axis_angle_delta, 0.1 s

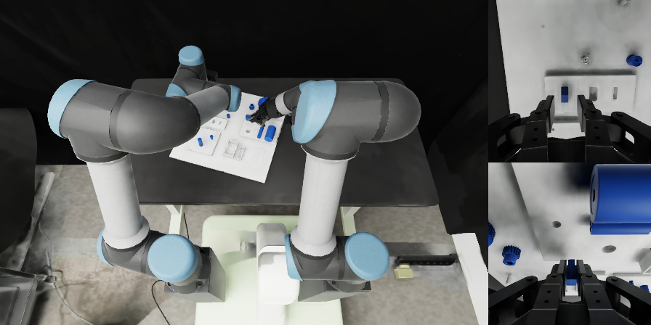R 559 27 57, 20 64 -74, -95 30 1, 11. L 585 224 64, 0 0 -100, -31 -95 0, 25. Camera -144 47 1025, 46 2 -89, -1 -100 -2

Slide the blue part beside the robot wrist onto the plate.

right position: 0.0 0.0 0.0; rotation: -0.26 0.86 0.43 0.1; gripper: 0.0
left position: 0.0 0.1 -0.2; rotation: 0.84 0.54 0.09 0.2; gripper: 2.5
